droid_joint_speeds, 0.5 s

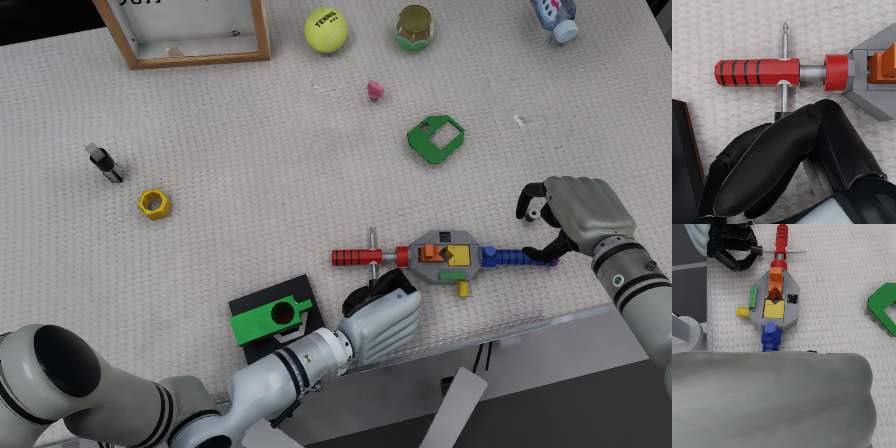R joints 30 -82 4 -122 -36 85 -42, 323 -237 63, 8 59 -80, 99 -15 -1, 40, tips -18 93 115, -33 126 135, -29 87 77, -41 86 60, -60 81 54. L joints -67 -109 15 -80 79 58 88, 302 -30 12, 50 0 -86, -17 -98 -10, 14, tips 15 97 106, 40 110 135, 36 84 80, 49 85 63, 64 81 53. Camera 154 62 770, 31 -8 -95, -22 -98 0

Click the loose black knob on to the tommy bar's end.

[-0.05, 0.25, 0.02, 0.31, -0.24, -0.55, 0.51, 0.68, 0.001, 0.001, -0.002, 0.000, -0.004, -0.001, 0.000, 0.000, 0.000, 0.000, 0.000, 0.000, 0.000, 0.000, 0.000, 0.00, 0.00, 0.00, 0.00, 0.00, 0.00, 0.00, 1.00, 0.000, 0.000, 0.000, 0.000, 0.000, 0.000, 0.000, 0.000, 0.000, 0.000, 0.000, 0.000, 0.000, 0.000, 0.000]
